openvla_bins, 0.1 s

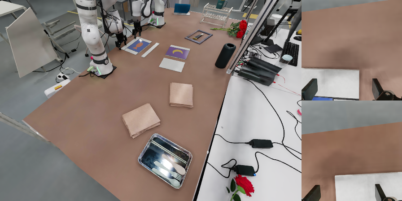R -298 -569 1360, 5 53 85, 54 -73 42, 88. L -154 -742 1489, -4 65 76, 54 -63 56, 88. Camera 767, -1 -59 -80

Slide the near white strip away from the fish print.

128 128 128 128 128 128 254 128 128 128 128 128 128 254
